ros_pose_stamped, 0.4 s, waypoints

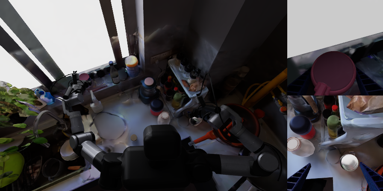R 349 -309 311, 57 17 -81, 30 -95 1, 103. L 666 486 303, 93 -2 -37, -2 -100 1, 82. Camera -88 41 1352, 48 0 -88, -5 -100 -2
right_pose: {position: {x: 0.3495, y: -0.3085, z: 0.3111}, orientation: {x: -0.939, y: -0.145, z: -0.310, w: 0.040}}
right_gripper: {position: 0.1034}
left_pose: {position: {x: 0.6664, y: 0.4856, z: 0.3031}, orientation: {x: 0.829, y: -0.004, z: 0.559, w: 0.007}}
left_gripper: {position: 0.0822}

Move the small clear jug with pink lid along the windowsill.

left_pose: {position: {x: 0.6926, y: 0.4048, z: 0.2991}, orientation: {x: 0.829, y: 0.001, z: 0.560, w: 0.001}}
left_gripper: {position: 0.0592}
